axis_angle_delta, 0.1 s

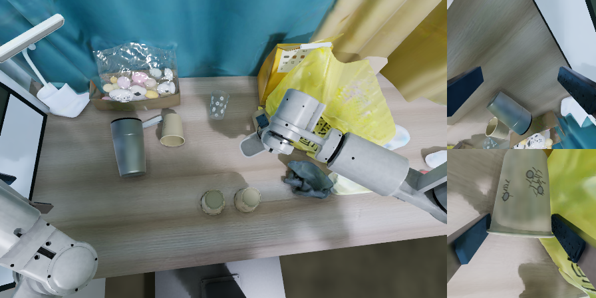R 573 -154 41, 42 -25 -87, 27 -88 38, 72. L 412 429 178, 2 1 -100, 64 77 2, 94. Camera 312 75 704, 30 -12 -94, -10 -99 10

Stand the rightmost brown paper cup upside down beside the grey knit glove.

right position: 0.0 0.0 0.0; rotation: 0.46 0.29 -0.84 0.5; gripper: 6.8
left position: 0.1 -0.1 0.2
